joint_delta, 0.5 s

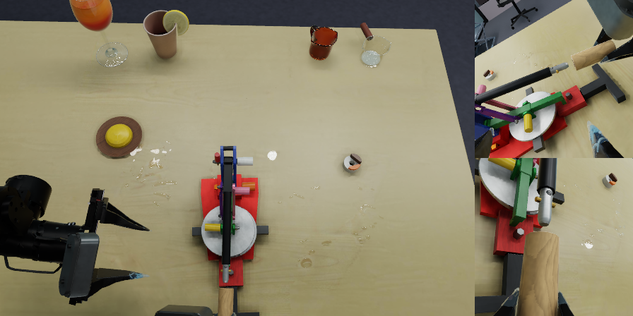R joints 83 125 92 -84 55 89, 185 8 84, 77 -36 -53, -9 -88 47, 24. L joints 1 101 67 -70 71 133, 280 139 148, -7 -94 -33, -87 21 -44, 69. Camera 158 -11 746, 42 0 -91, -1 -100 0

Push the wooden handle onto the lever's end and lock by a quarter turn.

R501502501494514501476 L500500500500500500502
